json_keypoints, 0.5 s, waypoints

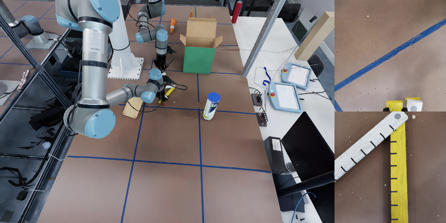R 325 -349 20, 7 18 -98, 86 -50 -3, 22. L 295 -78 50, -5 -8 -100, 85 -53 0, 21. Camera 421 -1128 995, -4 57 -82, 100 7 0
{"right": {"points": [316.0, -369.8, 138.1, 306.5, -338.3, 20.8, 342.6, -359.2, 19.7]}, "left": {"points": [301.1, -68.3, 169.7, 312.5, -88.8, 50.2, 277.4, -66.7, 50.3]}}

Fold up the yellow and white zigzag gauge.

{"right": {"points": [315.3, -292.9, 138.2, 303.7, -269.7, 20.6, 323.6, -271.0, 20.1]}, "left": {"points": [294.5, -93.6, 169.7, 300.8, -107.1, 50.2, 281.6, -101.7, 50.3]}}
